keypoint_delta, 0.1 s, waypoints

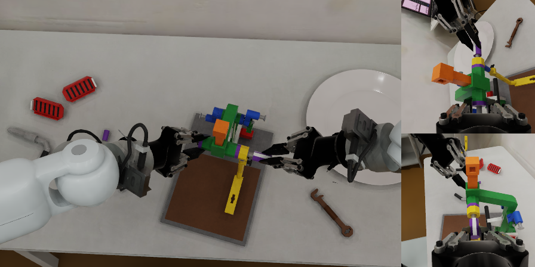R 122 855 343, -68 71 20, 29 1 96, 18. L 7 860 377, 66 61 45, -20 71 -67, 26. Camera 1092, 0 91 42, 100 0 0

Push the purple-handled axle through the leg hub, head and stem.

R491500501506501521496500487 L501500500504480517494517482
